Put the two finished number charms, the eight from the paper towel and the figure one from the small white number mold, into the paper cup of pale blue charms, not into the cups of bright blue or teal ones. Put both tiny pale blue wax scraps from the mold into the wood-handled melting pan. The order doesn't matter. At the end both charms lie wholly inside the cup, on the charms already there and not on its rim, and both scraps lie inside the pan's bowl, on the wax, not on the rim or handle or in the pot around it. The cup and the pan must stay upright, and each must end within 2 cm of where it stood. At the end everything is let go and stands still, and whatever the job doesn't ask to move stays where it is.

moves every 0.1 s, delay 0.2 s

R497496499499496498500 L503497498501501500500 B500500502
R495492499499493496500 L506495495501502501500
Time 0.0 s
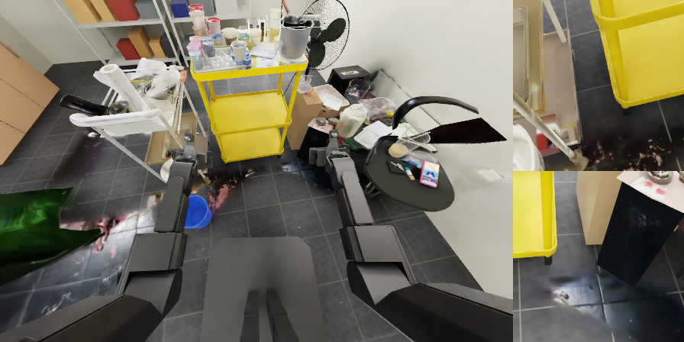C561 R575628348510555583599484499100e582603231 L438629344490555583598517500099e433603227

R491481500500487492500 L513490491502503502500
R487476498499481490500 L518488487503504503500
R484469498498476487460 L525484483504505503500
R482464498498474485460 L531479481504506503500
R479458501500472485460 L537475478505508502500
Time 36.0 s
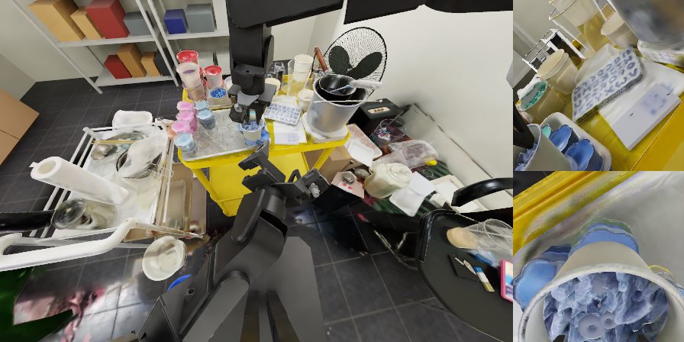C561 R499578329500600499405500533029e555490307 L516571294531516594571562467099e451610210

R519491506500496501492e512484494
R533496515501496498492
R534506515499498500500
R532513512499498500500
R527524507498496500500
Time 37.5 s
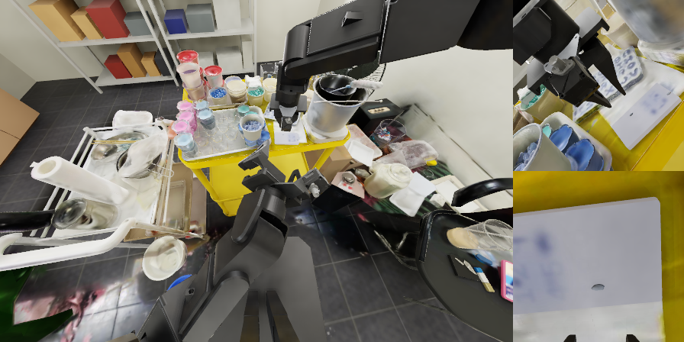C561 R526597340502600502401502515021e571501310 L516571294531516594571562467099e451610210

R496501493
R496501493
R496501493
R497501495
R498501496
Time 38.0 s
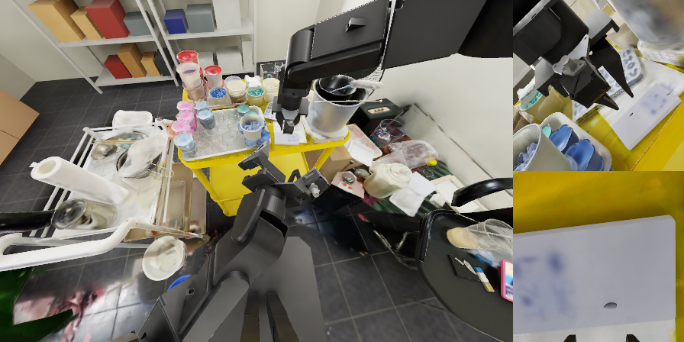C561 R525597339502600501401502515021e573503310 L516571294531516594571562467099e451610210

R499501497
R499501498
hold
hold
hold
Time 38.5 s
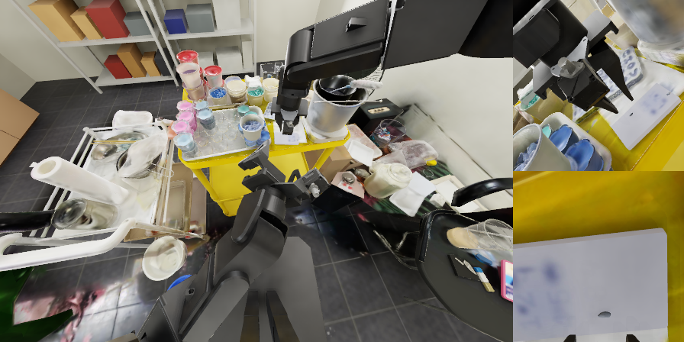C561 R525597338502600500401502514021e573503310 L516571294531516594571562467099e451610210

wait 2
R500502499
R500503498
R500504499
R500503500
R501503501e506509500
R501503502e506510500
R499503501
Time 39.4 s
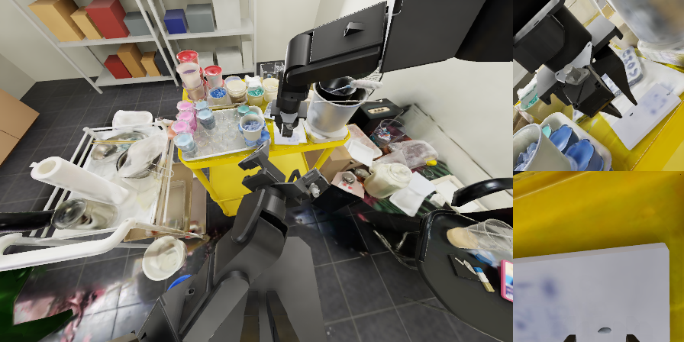C561 R525599337502600500401502514021e573504310 L516571294531516594571562467099e451610210

R504501503
R504500505
R504500504
R504502504
R504503504
R504504504
R504504505e505508500
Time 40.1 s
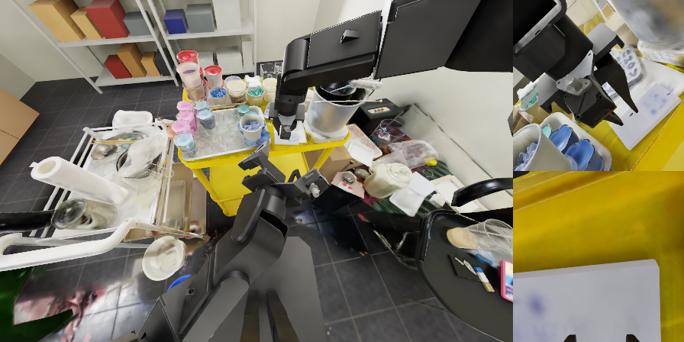C561 R523601336501600498401502514021e574508310 L516571294531516594571562467099e451610210

R504505506e505509500
R503505504
R505504504
R505504503
R505504503
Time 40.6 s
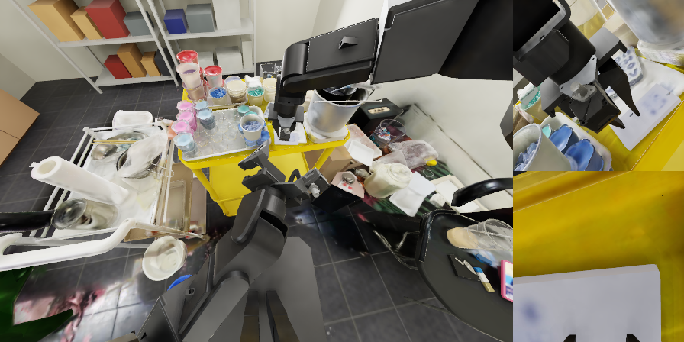C561 R523602336501600499401501513021e574509310 L516571294531516594571562467099e451610210

R505504503
R505504503
R504503503
R504503502
R504503502
R504503502
R504503502
R504503502
R504503502
R504503502
R504503502
R504503502
R504500503
R504497503
R504497503
R504496504
R504497504
R504498504
R504499504
R504500504
R504502504
R504503504
R504503503
R504503503
R504503503
R504503503
R504503503
R504503503
R504503503
R504503503
R504503503
R504503503
R504503503
R504503503
R504503503
R505500503
R504497503
R504495503
R504493503
R504493503
R504493503
R504494504
R504494504
R504494504
R503494503
R502495504
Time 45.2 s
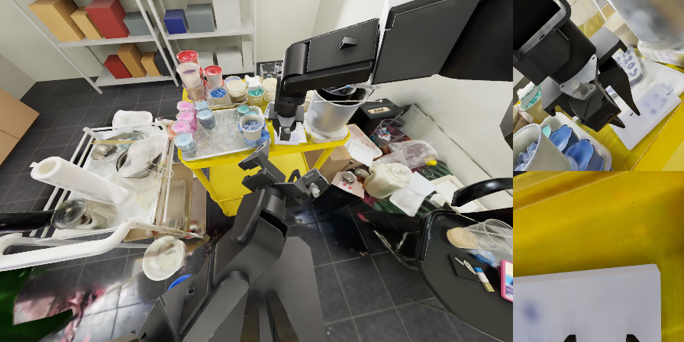C561 R524601337501600499401501514021e575509310 L516571294531516594571562467099e451610210

R499496503
R499498501
hold
hold
hold
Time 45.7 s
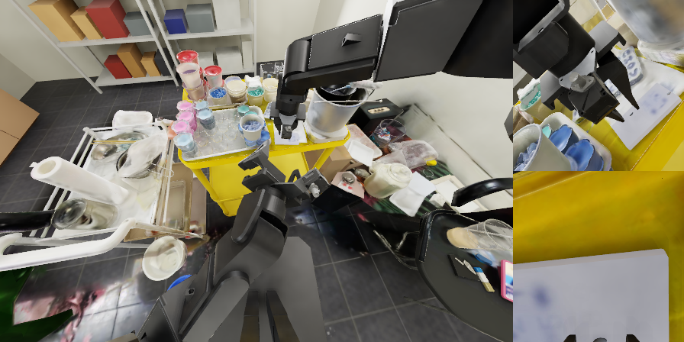C561 R524600338502600500401502514021e575509310 L516571294531516594571562467099e451610210

R499501500
R499502500
R500503499
R500504499
R500505499
R500506499
R500506499
R501507499
R501508499
R501508498
R501507499
R501506499
R501505500
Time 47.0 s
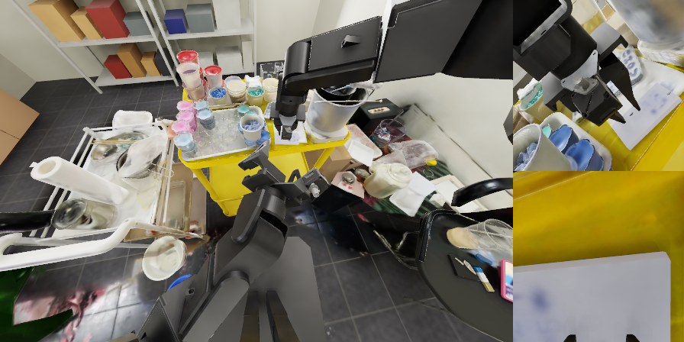C561 R524601337502600500401501514021e575509310 L516571294531516594571562467099e451610210

R500505500
R501504500
R501504500
R501504500
R501503500
R501503500
R501503500
R501503500
R501503500
R501503500
R501503500
R497503500500500500488
R493503502500501500488
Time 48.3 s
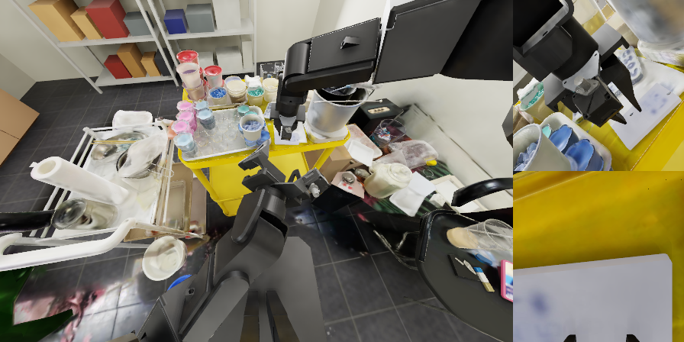C561 R524602337501600499401501514021e575509310 L516571294531516594571562467099e451610210

R493503500499500500491
R494503498
R496503497
R496503497
R497503497
